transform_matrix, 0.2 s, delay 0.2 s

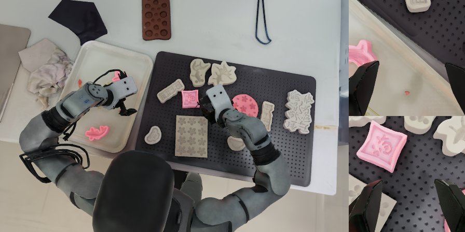R 321 -116 66, 46 36 -81, 62 -78 0, 55. L 280 147 73, 26 -41 -87, -82 -57 2, 74. Camera 107 -36 774, 21 4 -98, 21 -98 0
right matrix: 0.636 0.622 0.456 0.321 0.505 -0.783 0.364 -0.116 0.584 -0.001 -0.812 0.066; gripper: 0.055
left matrix: 0.510 -0.819 0.264 0.280 -0.709 -0.574 -0.411 0.147 0.488 0.022 -0.873 0.073; gripper: 0.074

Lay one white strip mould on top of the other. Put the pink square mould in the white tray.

right matrix: 0.726 0.507 0.464 0.314 0.420 -0.862 0.284 -0.170 0.544 -0.011 -0.839 0.067; gripper: 0.054
left matrix: 0.440 -0.867 0.232 0.296 -0.751 -0.498 -0.434 0.101 0.492 0.017 -0.870 0.072; gripper: 0.075
